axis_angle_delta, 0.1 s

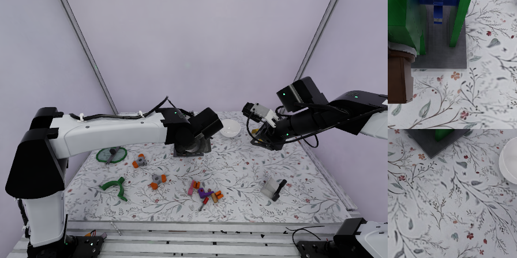R 280 -200 235, 44 40 -80, 79 -60 14, 41. L 301 15 172, 59 -7 -80, 5 -99 13, 75. Camera -74 2 598, 74 3 -67, 2 -100 -2

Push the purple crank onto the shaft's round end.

right position: 0.1 -2.1 -0.1; rotation: 0.28 -0.05 -0.96 10.0; gripper: 4.2
left position: -4.0 -1.6 -4.3; rotation: 0.01 1.00 0.05 11.6; gripper: 7.6
